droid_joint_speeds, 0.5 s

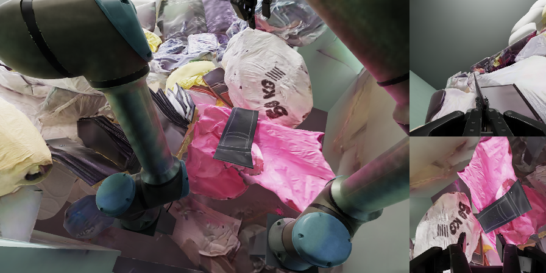R joints -38 -94 -65 -116 70 5, 468 -43 616, 22 -26 -94, -70 63 -34, 46. L joints -60 -108 -105 12 137 -149, 547 662 525, 19 95 -24, 66 -31 -69, 3. Camera -89 -19 867, 52 14 -84, 21 -98 -3

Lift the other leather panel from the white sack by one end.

[0.00, 0.00, 0.00, 0.00, 0.00, 0.00, 0.48, 0.00, 0.05, 0.05, -0.10, 0.00, 0.00, 1.00]
